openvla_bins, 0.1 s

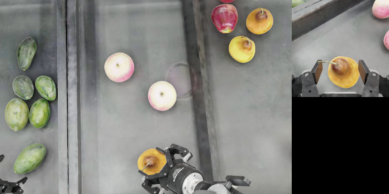R 12 169 1191, -58 -22 78, 60 -77 23, 70. L -334 182 1159, 43 -25 87, -75 -63 19, 80. Camera 1274, 0 -28 -96

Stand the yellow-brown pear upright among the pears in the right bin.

128 127 128 129 127 127 89 128 128 128 128 128 128 234
